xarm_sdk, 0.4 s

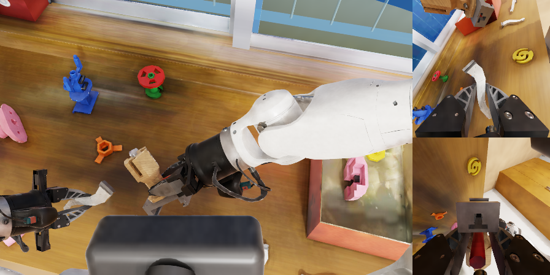R 267 73 210, -18 82 -54, -82 17 55, 30. L 263 234 115, 40 -63 -66, -87 -4 -49, 17. Camera 0 -25 854, 49 2 -87, 2 -100 -1
right.set_servo_cartesian([266.5, 73.2, 210.4, 134.4, 39.8, -135.2])
right.set_gripper_position(307)
left.set_servo_cartesian([263.0, 233.7, 115.4, -143.7, -34.6, -110.0])
left.set_gripper_position(176)

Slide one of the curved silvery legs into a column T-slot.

right.set_servo_cartesian([266.7, 73.2, 210.6, 134.5, 39.8, -135.2])
right.set_gripper_position(0)
left.set_servo_cartesian([289.6, 221.8, 154.2, -126.2, -29.7, -126.6])
left.set_gripper_position(0)
